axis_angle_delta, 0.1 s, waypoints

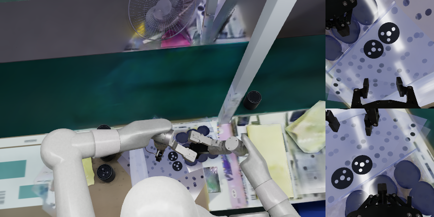R 368 -124 25, 22 71 -67, 96 -29 0, 0. L 353 -6 73, 0 0 -100, -89 46 0, 54. Camera 33 -3 1293, 40 -2 -92, -9 -100 -2

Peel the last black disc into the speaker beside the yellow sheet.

right position: 0.0 0.0 -0.2; rotation: 0.97 -0.16 0.19 0.5
left position: -0.5 -2.8 -2.0; rotation: -0.14 0.19 -0.97 0.5; gripper: 5.3
